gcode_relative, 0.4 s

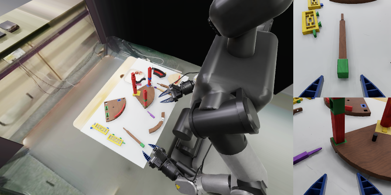R 245 -47 61, 68 58 -45, 64 -77 0, 40. L 175 301 35, 89 -20 -41, -23 -97 0, 49. Camera 104 436 910, 24 -45 -86, -88 -47 0

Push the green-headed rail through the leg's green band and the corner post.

T1 G91 G1 X0.0 Y0.0 Z0.0 A0.0 B0.0 C0.0 S39.8
T2 G91 G1 X20.0 Y-5.0 Z-15.2 A0.0 B0.1 C0.0 S41.6
